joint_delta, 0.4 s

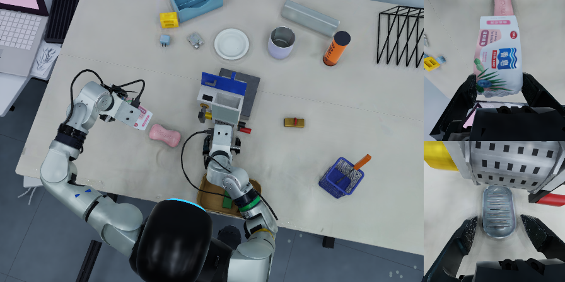R joints -37 -11 37 -2 65 44 -63, 336 -1 13, 74 10 -66, 15 -99 2, 74. L joints -63 85 -50 14 -2 -9 -77, 311 287 131, 26 -4 -96, -93 24 -26, 60. Camera -1 -63 1130, 27 8 -96, 26 -96 0

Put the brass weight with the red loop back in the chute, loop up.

R525490475394563553407501 L474413500486472600479487
